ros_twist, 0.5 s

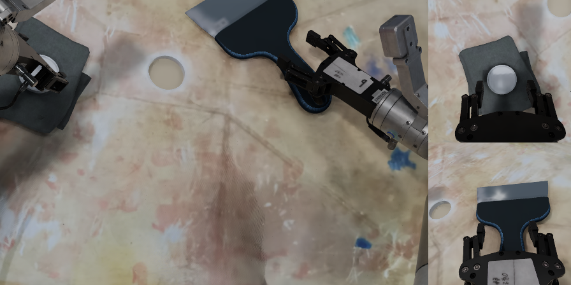R 594 -297 55, 60 71 -37, 73 -67 -11, 62. L 502 52 72, 38 -29 -88, -61 -79 0, 59. Camera 149 23 848, 34 -23 -91, 7 -96 27

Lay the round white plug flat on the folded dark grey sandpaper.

right_twist: {linear: {x: -0.032, y: -0.039, z: 0.067}, angular: {x: 0.00, y: 0.00, z: 0.00}}
right_gripper: {position: 0.063}
left_twist: {linear: {x: -0.036, y: 0.028, z: 0.069}, angular: {x: 0.00, y: 0.00, z: 0.00}}
left_gripper: {position: 0.060}
